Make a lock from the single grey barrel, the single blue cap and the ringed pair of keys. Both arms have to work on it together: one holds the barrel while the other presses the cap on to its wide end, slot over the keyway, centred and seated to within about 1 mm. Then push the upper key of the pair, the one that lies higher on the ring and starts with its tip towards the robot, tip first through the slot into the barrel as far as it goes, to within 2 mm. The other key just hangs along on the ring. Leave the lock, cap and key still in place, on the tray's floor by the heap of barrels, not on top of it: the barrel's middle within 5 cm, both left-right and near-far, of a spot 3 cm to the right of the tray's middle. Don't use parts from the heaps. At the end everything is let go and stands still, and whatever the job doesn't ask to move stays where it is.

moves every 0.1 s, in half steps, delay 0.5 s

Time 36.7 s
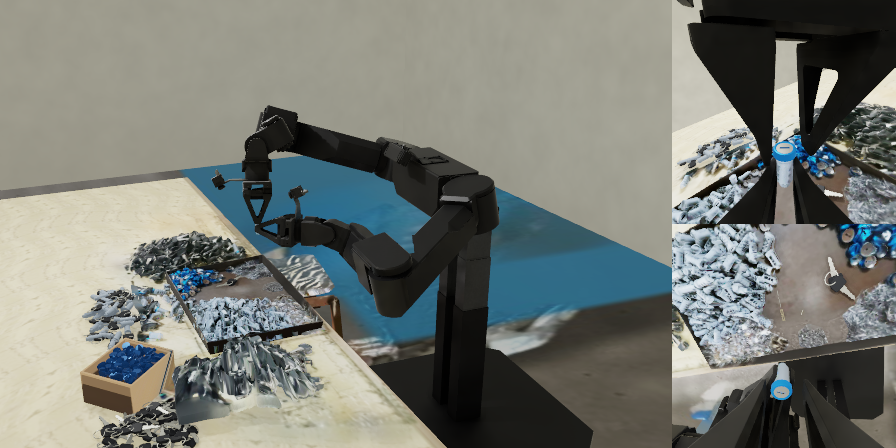C520 R456655678501598479487521597028e465607757 L455658677402502521521519596012e532651602

R450496535508470507500e499496525 L503514426507522494490
R456500530507470505500 L502514434507524494490
R453502533509472505500 L498516439507524492490
R451496533507470505500 L494514442505524491490
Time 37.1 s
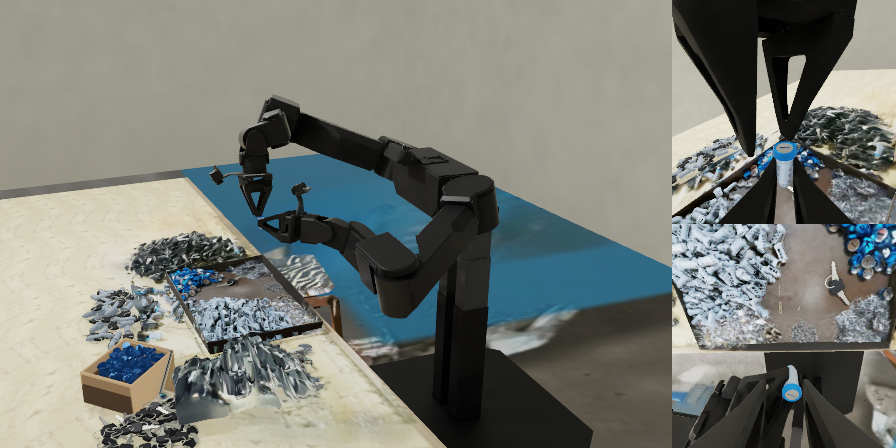C520 R455651680504598482467518593028e467601759 L457656681406500535534519592012e537650599

R451496533507470505500 L489510451505526491490
R451498533506472507500e510480512 L487504454507526494490e510504497
R452510531506472507500e510482508 L484500458506524496490e496508500
R456512532509472505500 L482504463508524495490
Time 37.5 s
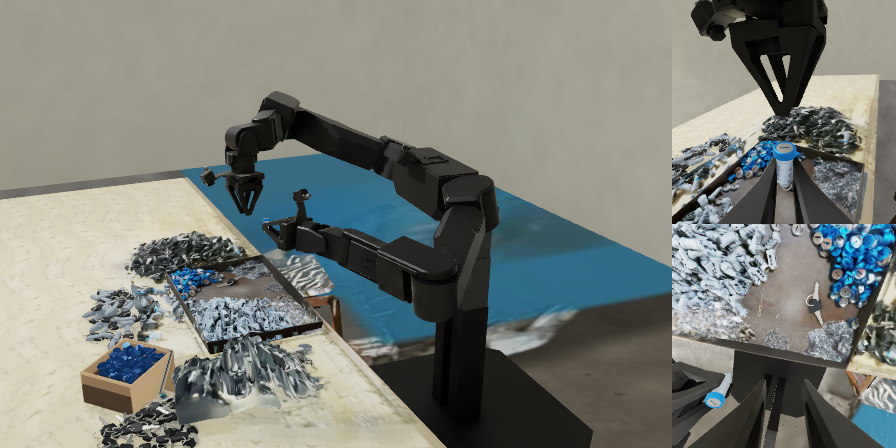C520 R448652685503599489443511581028e467600763 L461656674418501558557513581012e553648591

R464530522504480506500 L484516475507524492490
R473556513502488505500 L484512481507522492490
R487570512504490500500e493514491 L486514482505516491490
R498572506505494498500e495510485 L486510482504510495490
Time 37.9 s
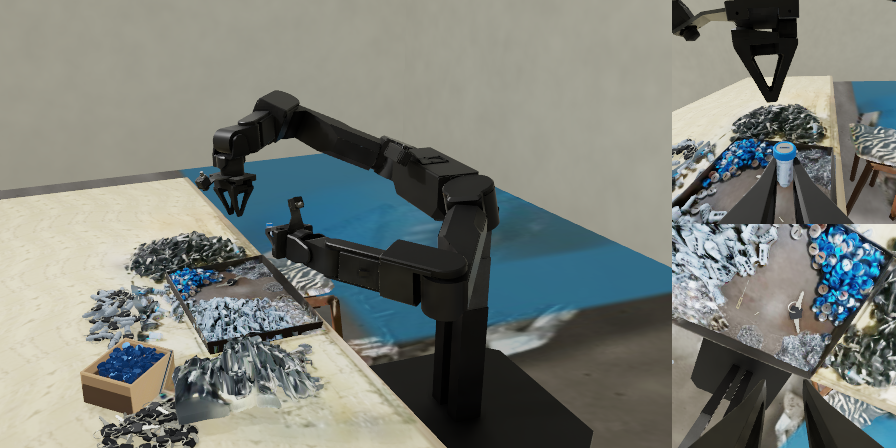C520 R441655690503600496422505563028e467601765 L463656670436501577577508563012e556647590

R506566500 L490510488501510496490
R513566488 L491512490502510494490
R514552492 L490512492501504496490
R513552494 L492512493
